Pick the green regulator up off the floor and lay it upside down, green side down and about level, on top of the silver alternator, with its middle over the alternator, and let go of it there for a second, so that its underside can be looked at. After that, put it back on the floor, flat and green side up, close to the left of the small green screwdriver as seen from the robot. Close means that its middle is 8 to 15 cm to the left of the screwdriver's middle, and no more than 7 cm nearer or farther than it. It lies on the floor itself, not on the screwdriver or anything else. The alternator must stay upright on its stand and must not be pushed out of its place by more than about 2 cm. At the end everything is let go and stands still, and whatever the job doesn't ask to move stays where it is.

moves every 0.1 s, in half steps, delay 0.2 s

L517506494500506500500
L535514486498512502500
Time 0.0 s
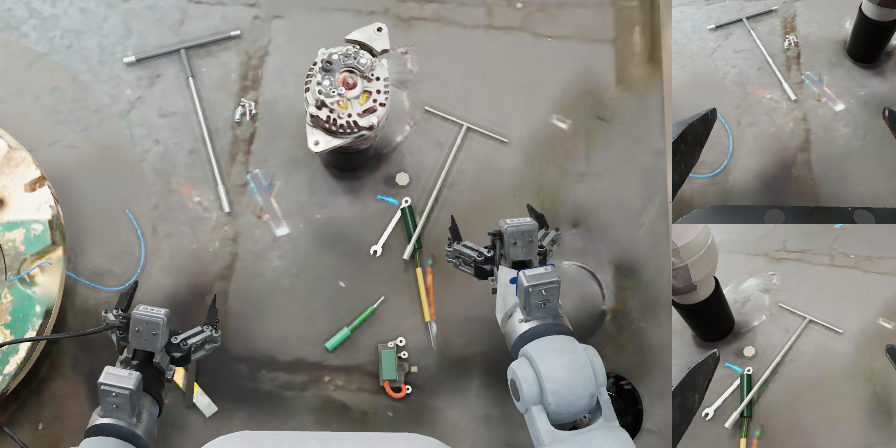C577 R550808327488559580599500514102e582749180 L450806301515558580598500482101e420730157

L559528475497526504500
L575534467495534505500e439500527
L580542464495544505500e427504543
L584546464495552507500
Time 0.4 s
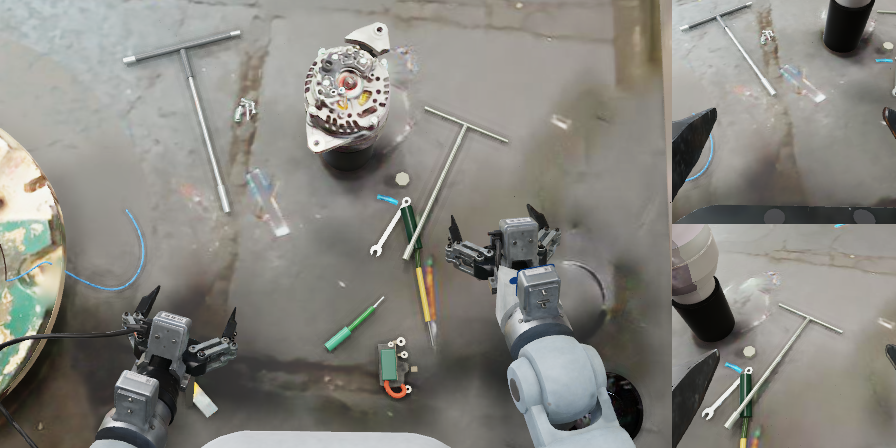C577 R550808327488559580599500514102e582749180 L458809298524559577595502469101e415730160

L576548465495552509500
L573546467493552507500
L569548468493552507500
L563548474495552509500
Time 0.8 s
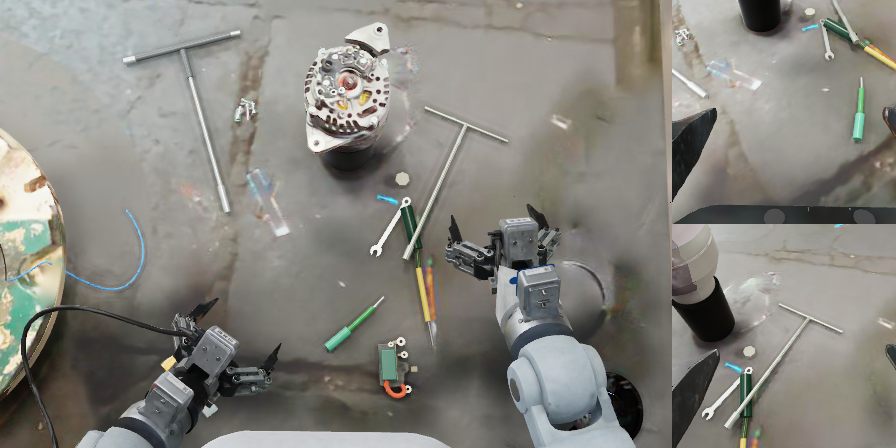C577 R550808327488559580599500514102e582749180 L475818290546564561578503437101e402732170

L563550472495552509500
L561550475495552509500
L561556475495552509500
L560560477495552507500
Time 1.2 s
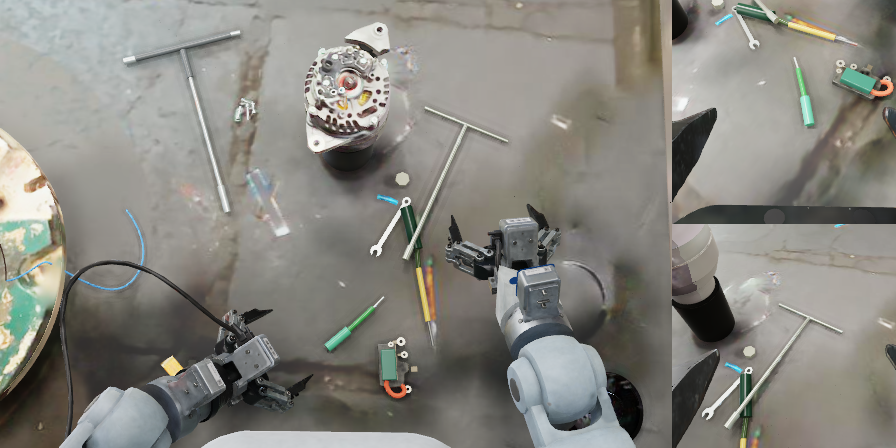C577 R550808327488559580599500514102e582749180 L489827283562569538549503413101e394739187

L554560481495546507500
L549560488495540507500
L545554489497528504500
L536554496498518504500
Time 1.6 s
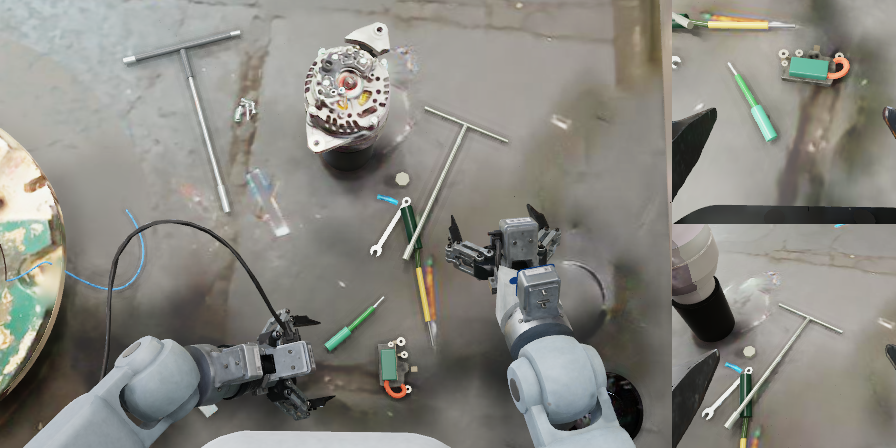C577 R550808327488559580599500514102e582749180 L502840277567573509512501401101e396749206

L527544493498510502500
L520534498
L508520499
L504508500
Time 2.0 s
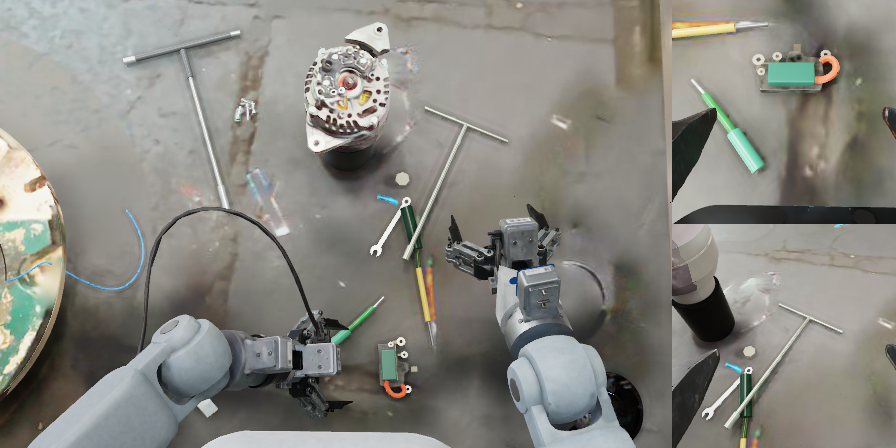C577 R550808327488559580599500514102e582749180 L508848276567574503504500400101e401754214

hold
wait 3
L508510501
L516520502
L526532501
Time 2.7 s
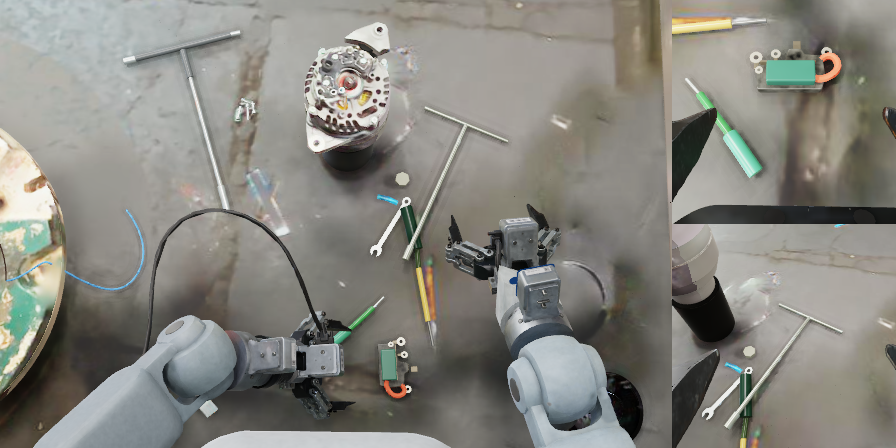C577 R550808327488559580599500514102e582749180 L509850276567575503504500400101e403755215

L530540502
L534544502
L532544502
L526538501
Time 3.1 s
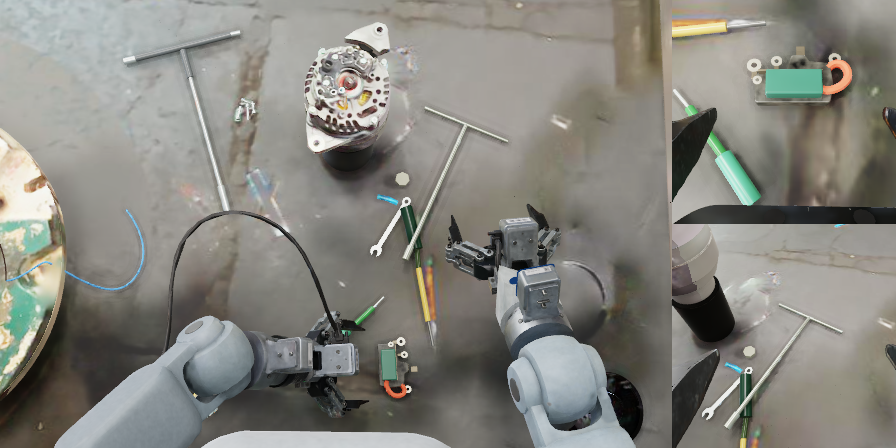C577 R550808327488559580599500514102e582749180 L514856277567574503504501400101e408758216

L520532500
L512522499
L510514499
L504508500
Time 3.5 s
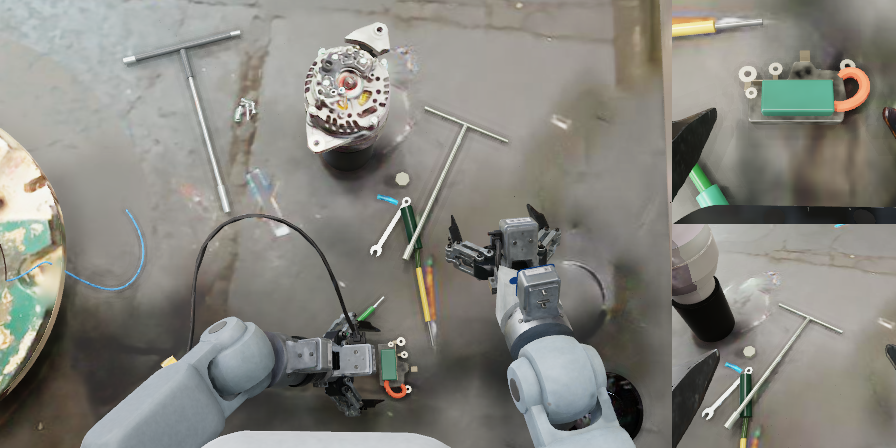C577 R550808327488559580599500514102e582749180 L520862277567574503504500400101e414761219

hold
hold
hold
hold
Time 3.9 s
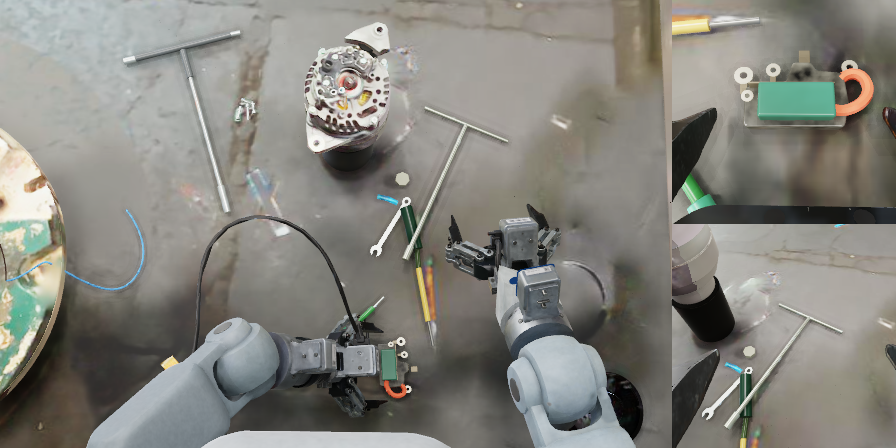C577 R550808327488559580599500514102e582749180 L521864277567575503504500400101e416762219

L500500500500500500460
L500500500500500500460
L500500500500500500460
L500500500500500500460
L500500500500500500460
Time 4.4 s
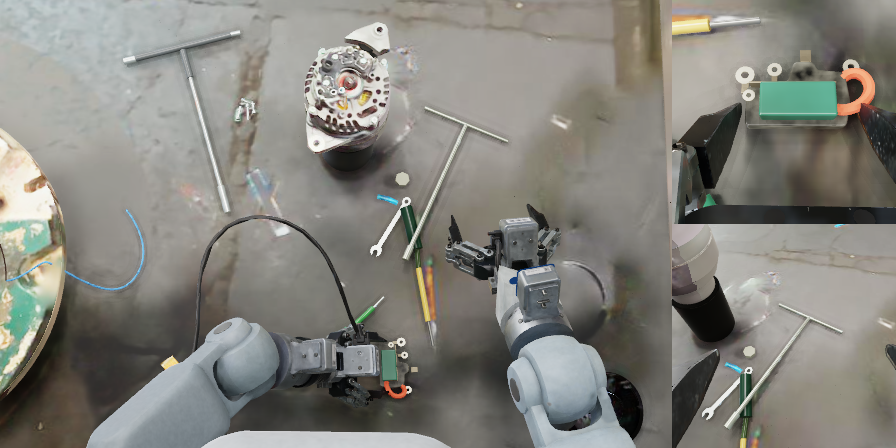C577 R550808327488559580599500514102e582749180 L521864277567575503504500400074e416762219

L500500500500500500460
hold
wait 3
R496492498500498502478 L500478502
R492482499500494504478 L498456502
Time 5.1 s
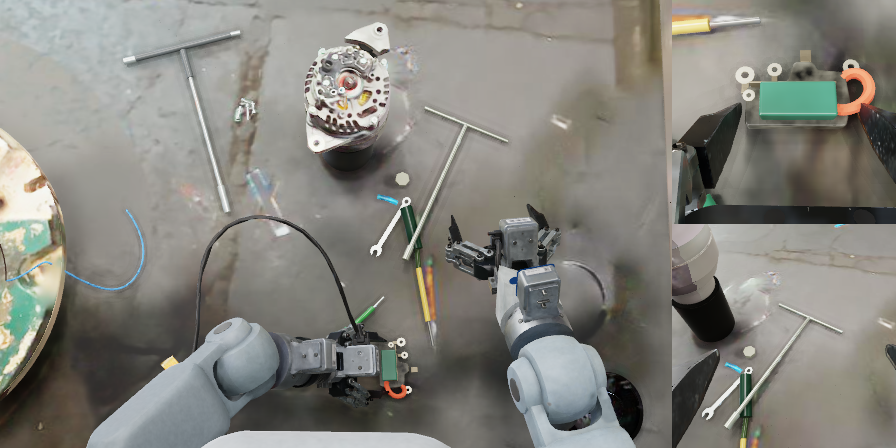C577 R550808327488559580599500514102e582749180 L521864277567575503504500400074e416761219

R488468497503490508484 L499426510495498493490
R487460495503486510500 L498408518488494487490
R485456494505484511500e555470502 L494402533475488479490
R485454496505482511500e561468507 L492402537464482470490
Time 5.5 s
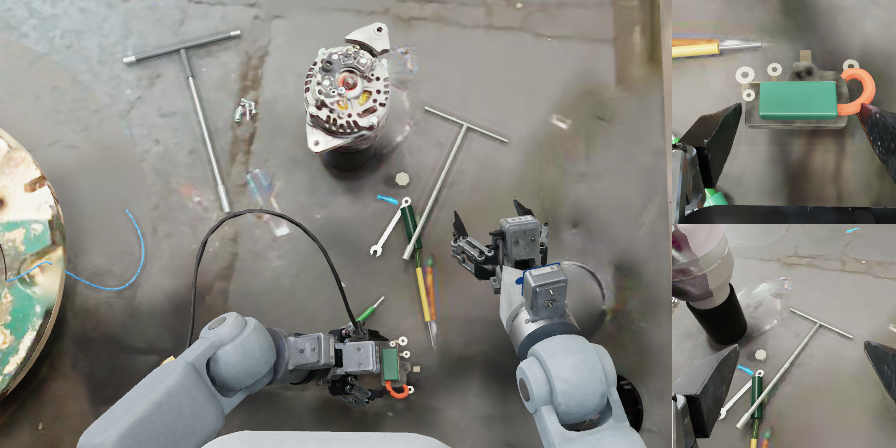C577 R548804326482558579598504520080e586748180 L521854277568573500504496400074e413760218

R485458494506478513500 L485416546460480469490
R488460497506478513500 L483426544460480469490
R494466497506480513500 L485436544458480469490
R496468497506480513500 L489438542458478467490
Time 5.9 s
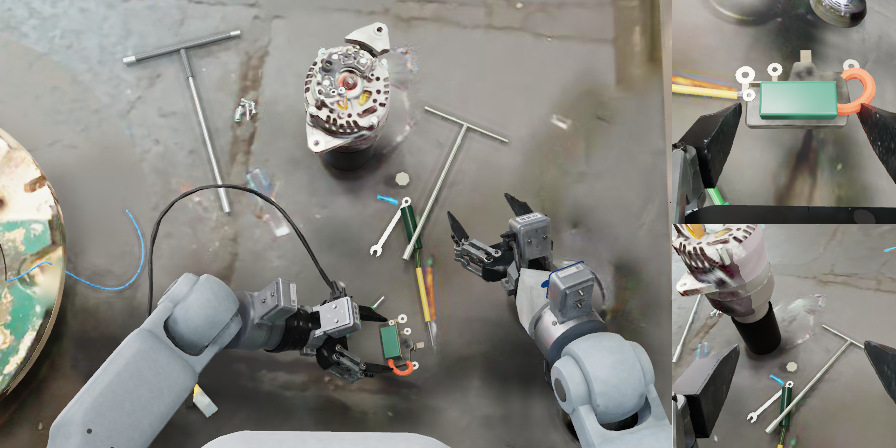C577 R544795325465552578593513534080e596742181 L520835283583555492512469406074e411760220

R497472494504480514500 L489442542458478467490
R498474496504482514500 L488446538458480469490
R498476498506482513500 L491448539458480469490
R496476498506480513500 L491448539458480467490
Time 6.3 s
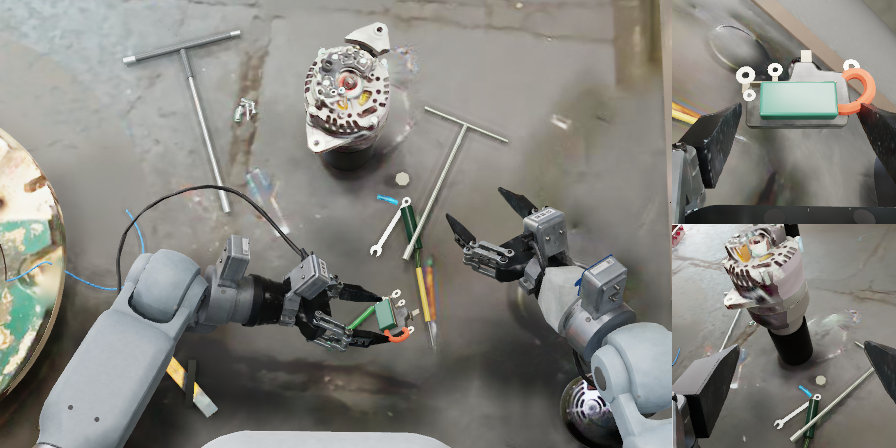C577 R541788324448545573585521548080e603738183 L519821291595531491513439422074e414761222

R498478498504480514500 L491450539458480467490
R498476500504480514500 L491452539458480467490e501500510
R498478500506482513500 L492450537458480467490e497498506
R498480500506482513500 L491460529456482469490
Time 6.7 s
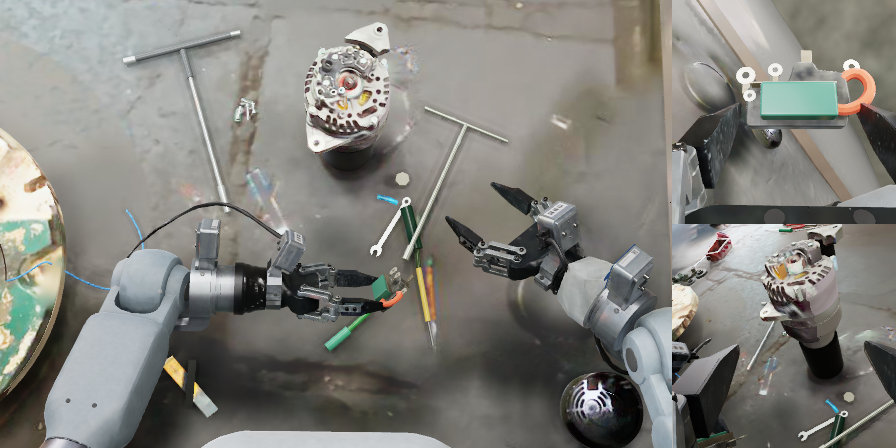C577 R539782323433536565574528561080e608736188 L518809299600505499504416446074e419763223

R496482498504480514500 L494458531456482467490
R498482500504480514500 L496454531458480467490e514504478
R498482500506480513500 L494452533458480467490e507502473
R496484500506480513500 L497456525458484467490
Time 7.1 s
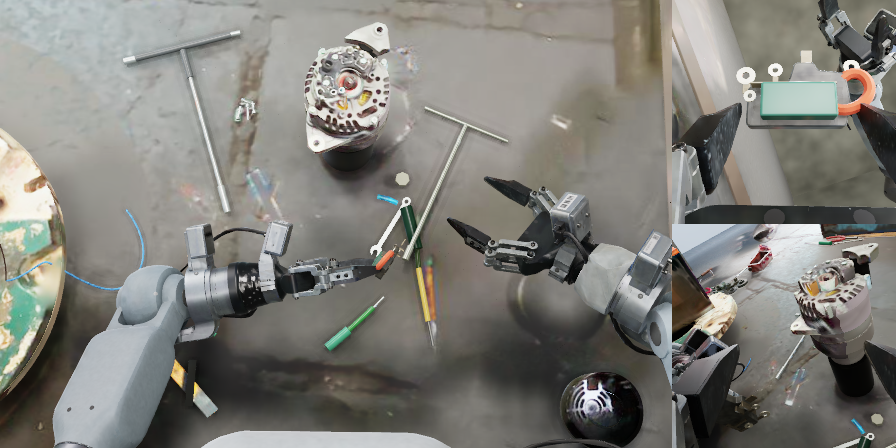C577 R538777322421526555561533572080e611736194 L516798306597483515487404474074e421763222

R496486502504482514500 L499452526458482467490
R496486500504482514500 L501450524460482467490
R494486501504480514500 L506452515460484467490
R494486503504480514500 L508452517460484467490e492492463
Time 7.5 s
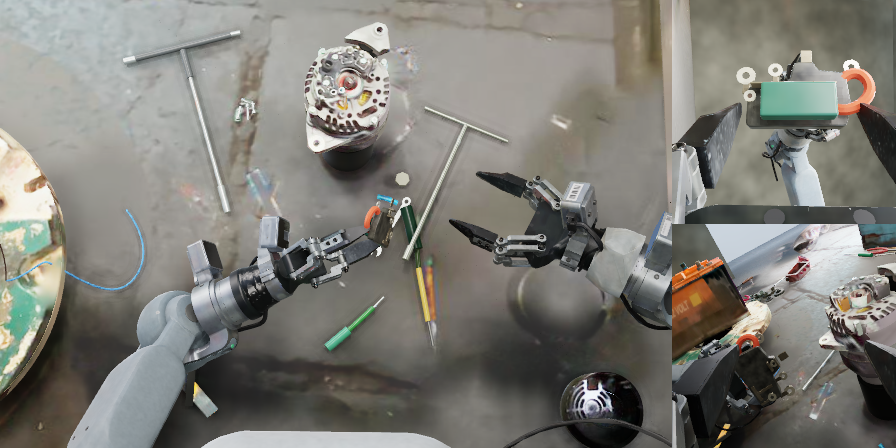C577 R536773321410514542544536582080e612739204 L515787315585467540463407503074e421763216

R492486503504480516500 L508446517460484467490e502494453
R490488503506480515500 L510444517460484467490
R491492505504484514500 L510442513464484468490
R493492505503486512500e504500548 L507444511468484472490e505492461
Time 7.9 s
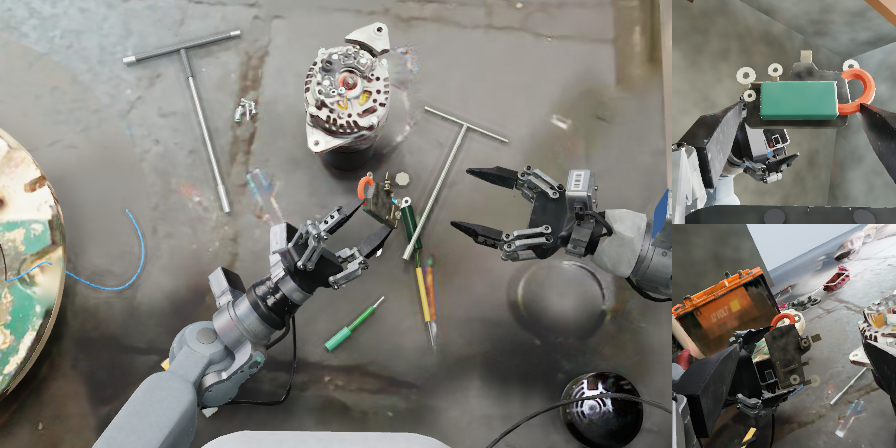C577 R534769320404503528527537589080e611741213 L516779320571465561441423524074e421761208

R492494503503488510500e509494543 L505452509475488477490e486492484
R492502503503488506500 L516458500482494480490
R492502503500492504500 L514466498486494486490
R492500503500496504500 L510472499489494489490e484496502
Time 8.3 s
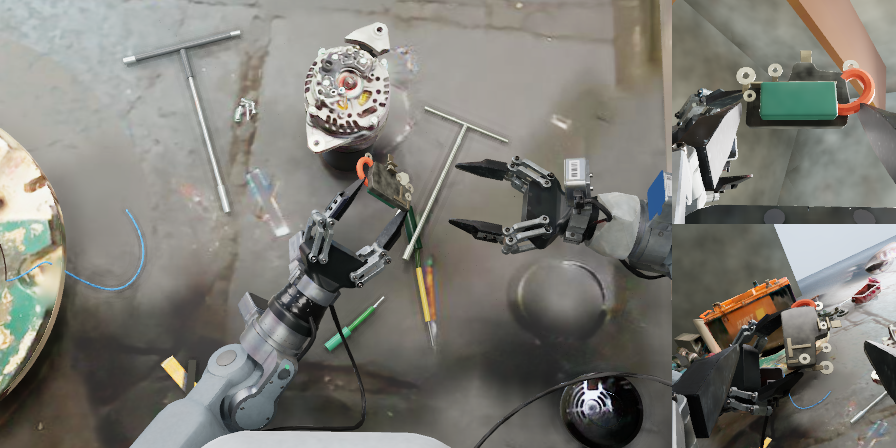C577 R532768321402496519517536592080e610742221 L517771323559467573427439531074e422760201

Re510490515 L504482500493496493490e475496513
Re511488511 L505488495
R502504500 L500496498
L496498500
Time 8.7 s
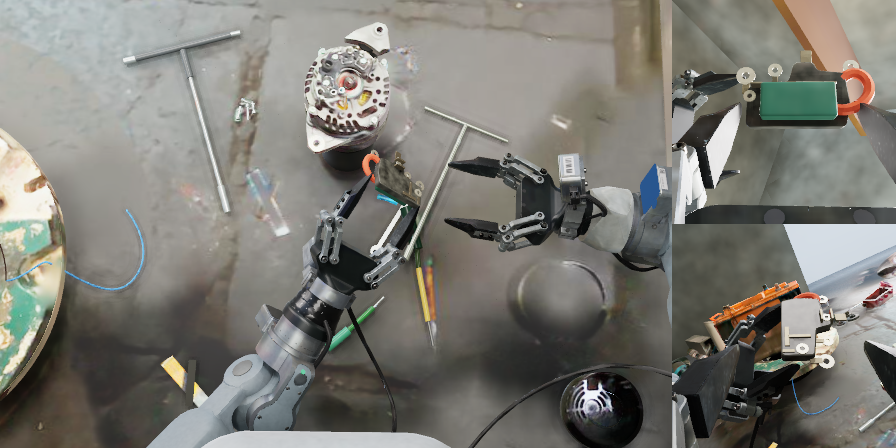C577 R531768321402493516513536592080e610743225 L519768323555469578423446533074e421760201

L496498500
hold
hold
hold
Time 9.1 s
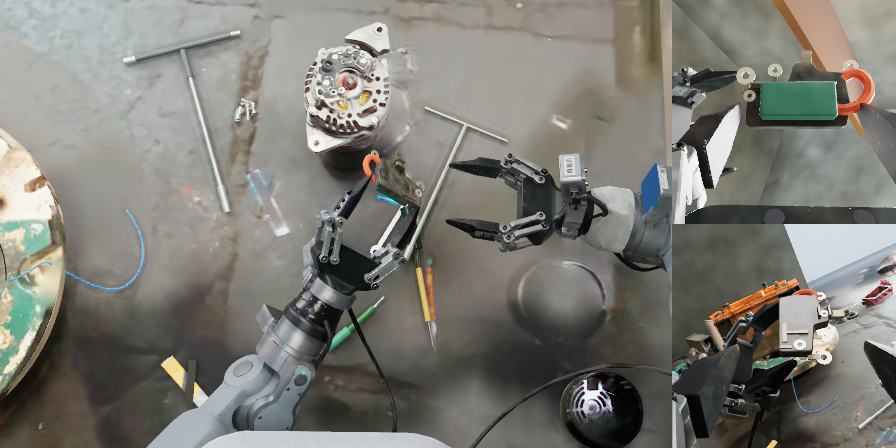C577 R531768321402493516513536592080e611742225 L518767323555468578422446532074e421760201

hold
R488500503
R477500507
R463498508
R455498509500498500500e501498522
R451496510e503496524
R450496506
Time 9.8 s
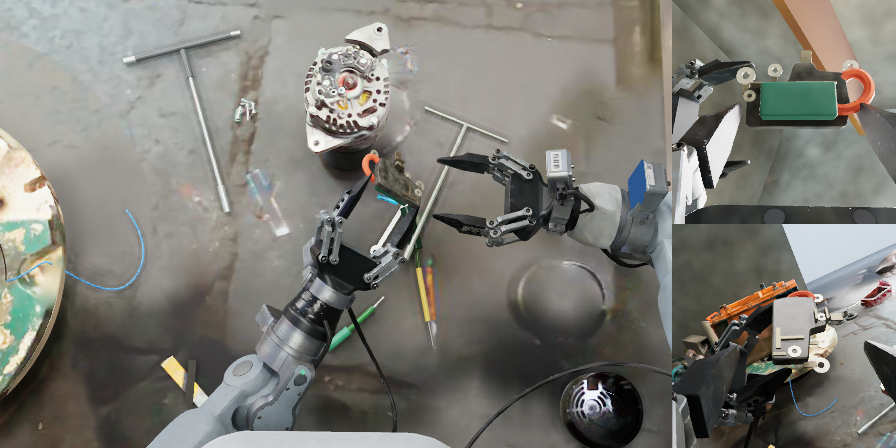C577 R526768323402493517513536592080e610743226 L518767323555468578422446532074e421760201

R458496505
R464498502
R476498501
R484498500
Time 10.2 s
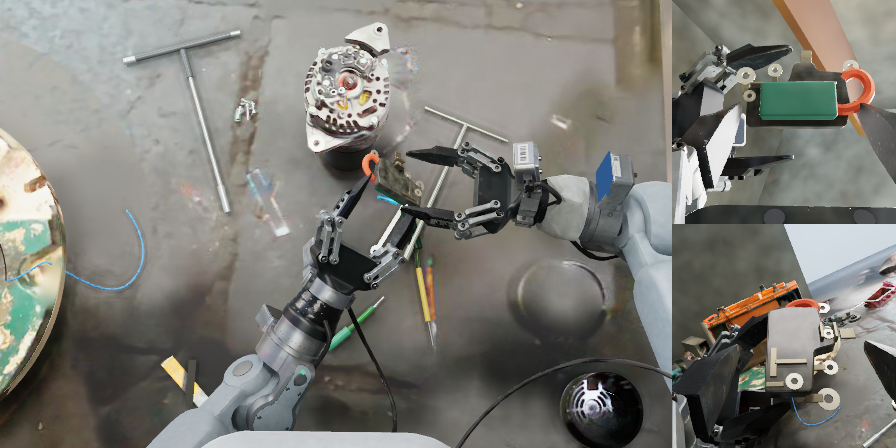C577 R518767325402493516513536592080e609743229 L518767323555468578422446532074e421760201

R492500499e507492507
R496500498e509492507
hold
hold
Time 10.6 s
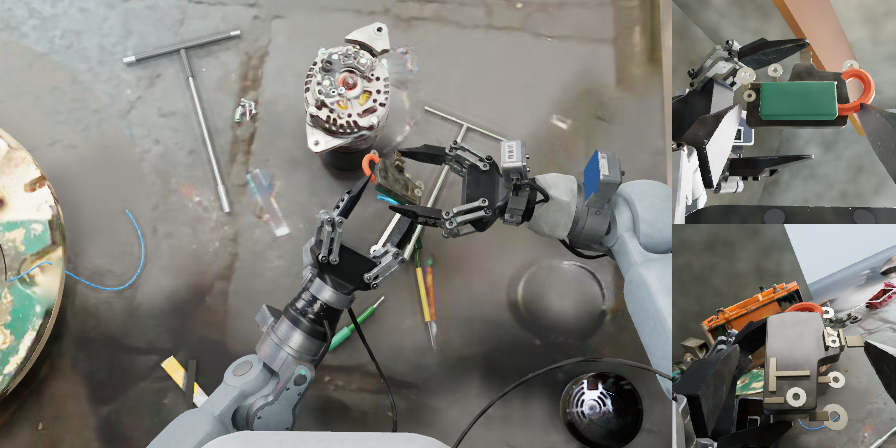C577 R515767325402493516513536592080e608744230 L518767323555468578422446532074e421760201

hold
R498498500500498500460
R500500500500498500460
R500500500500500500460
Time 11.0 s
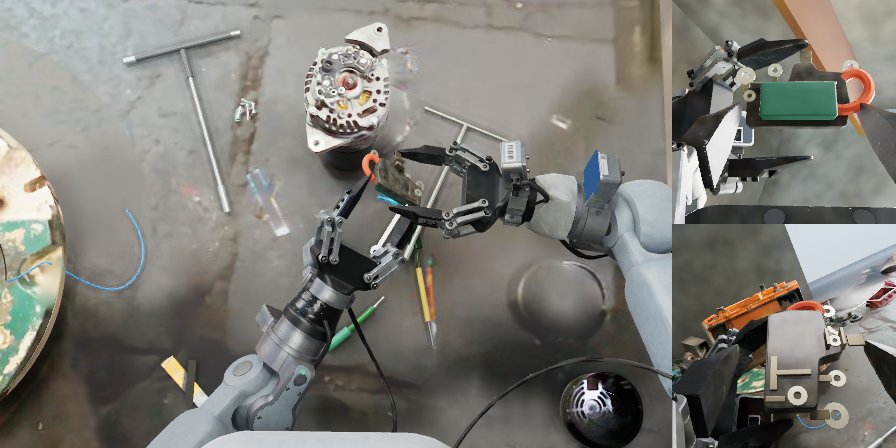C577 R515767325401493516512536592075e609743231 L518767323555468578422446532074e421760201

R500502500498500498460
R500502500498500500460
R500500500500500500460
R500500500500500500460
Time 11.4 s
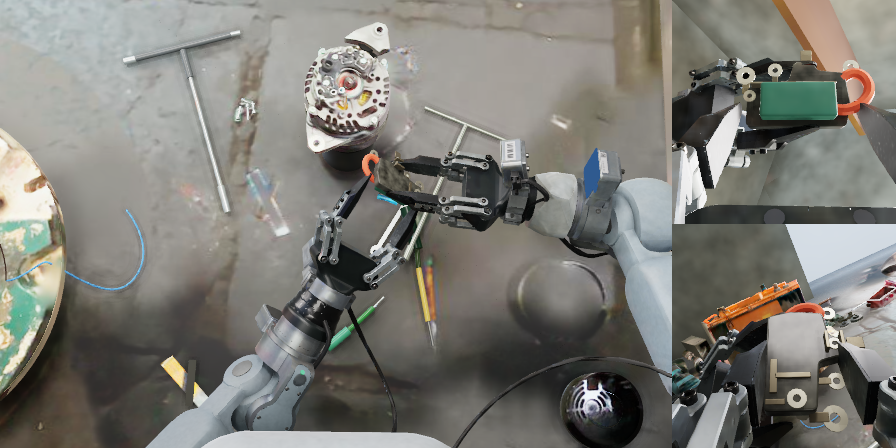C577 R515767325401494516512536592043e609743231 L518767323555468578422446532074e421760201

hold
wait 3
L500500500500500500528
L500500500500500500528
L500500500500500500524
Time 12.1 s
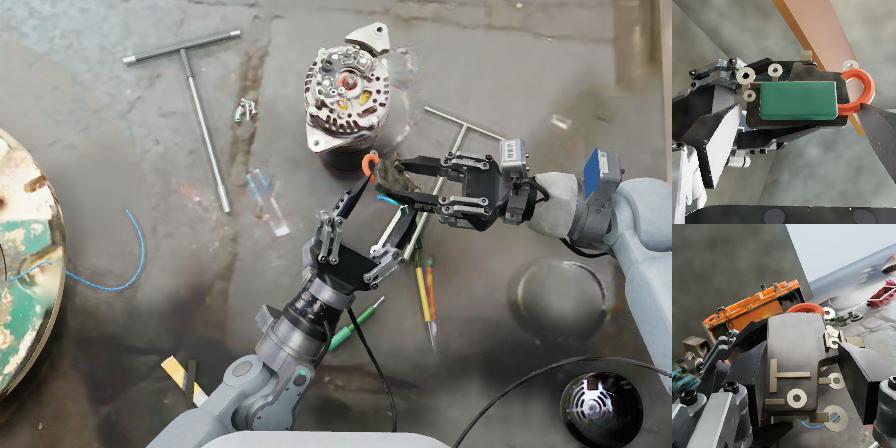C577 R515767325401494516512536592043e609743231 L518767323555468578422446532074e421760201

L502502500500500500509
hold
hold
hold
